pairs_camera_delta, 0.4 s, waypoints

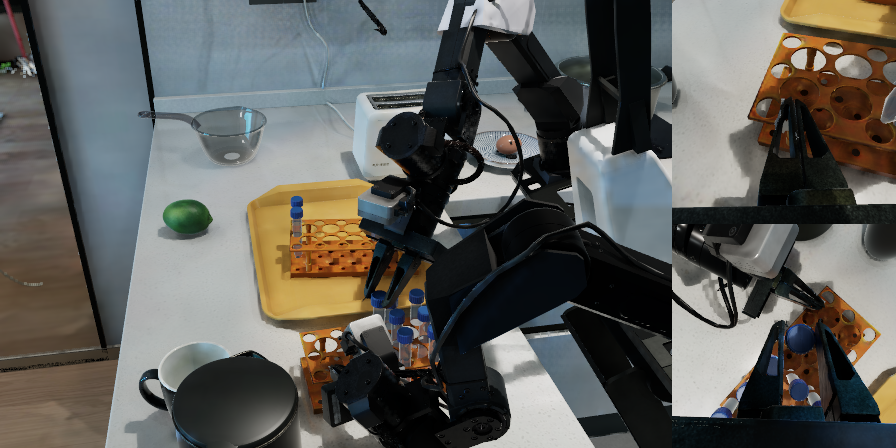R 54 84 805, -41 91 -7, -79 -32 52, 21. L 1 185 842, -46 -17 87, 88 -21 43, 0. Camera 658, 0 -86 -51

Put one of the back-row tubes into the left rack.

R: position x=+3 y=+12 z=+8 rotation rx=+0.4 ry=-0.4 rz=-0.3 grip=-11 | L: position x=+7 y=+13 z=+6 rotation rx=-0.5 ry=+1.1 rz=-2.8
